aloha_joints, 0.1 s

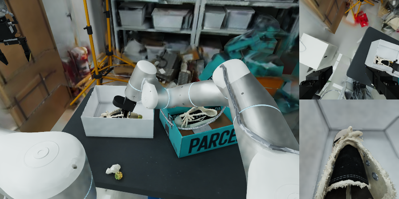R joints -110 -1 -21 60 -43 50 30, 813 312 46, -6 40 -92, 99 15 0, 0. L joints 91 85 -39 61 108 -35 -89, 714 721 425, 1 -3 -100, 46 -89 3, 84. Camera 64 5 830, 77 15 -63, 19 -98 0
[1.582, 1.475, -0.682, 1.073, 1.883, -0.605, -1.550, 1.00, -1.919, -0.012, -0.360, 1.051, -0.748, 0.865, 0.528, 0.00]

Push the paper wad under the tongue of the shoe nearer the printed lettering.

[1.582, 1.475, -0.682, 1.073, 1.883, -0.605, -1.550, 1.00, -1.914, 0.005, -0.357, 1.063, -0.749, 0.859, 0.523, 0.00]
